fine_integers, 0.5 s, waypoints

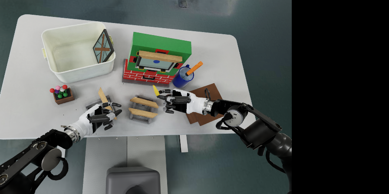R 393 13 190, 25 93 28, 62 7 -78, 17, tips -63 125 174, -72 165 191, -67 123 143, -86 121 132, -107 126 124. L 344 143 169, 40 -87 28, 63 5 -77, 32, tips 31 112 191, 33 180 200, 40 128 150, 61 130 141, 82 136 135. Camera 195 170 748, 31 -19 -93, 0 -98 20
39282,1270,18993,-13034,-2398,-7579,1697,-6318,12461,17394,-7227,16475,19148,-6651,12289,14313,-8639,12119,13244,-10722,12577,12387,34411,14343,16895,1547,15063,-17325,3189,3099,11199,19072,3300,17962,20014,3978,12835,14981,6053,13015,14079,8150,13556,13464

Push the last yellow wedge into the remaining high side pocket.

44166,-5164,22419,-13870,3872,-7479,0,-6320,12454,17397,-7228,16479,19148,-6651,12289,14313,-8639,12119,13244,-10722,12577,12387,34865,14912,15676,-5171,12116,-19089,3779,3103,11258,19068,3301,17959,20014,3978,12835,14981,6053,13015,14079,8150,13555,13464
